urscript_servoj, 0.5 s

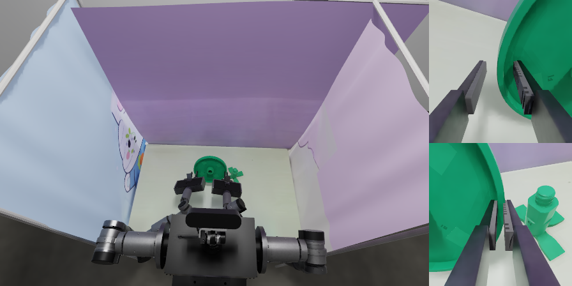R joints 107 -103 -129 -91 -37 65 50, 454 -73 127, 87 0 -50, -7 -99 -13, 6. L joints -83 -97 154 -107 53 76 -72, 453 117 119, 81 -8 -58, 9 -96 27, 27. Camera -113 4 1416, 52 0 -86, 3 -100 2
servoj([1.8734, -1.7991, -2.2471, -1.5872, -0.6543, 1.1431, 0.8766]) # right
rq_move(239) # right
servoj([-1.4550, -1.6888, 2.6914, -1.8604, 0.9264, 1.3230, -1.2570]) # left
rq_move(180) # left

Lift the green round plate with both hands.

servoj([1.8747, -1.8043, -2.2444, -1.5912, -0.6530, 1.1415, 0.8866]) # right
rq_move(255) # right
servoj([-1.4672, -1.7626, 2.6561, -1.9184, 0.8426, 1.4426, -1.2221]) # left
rq_move(184) # left
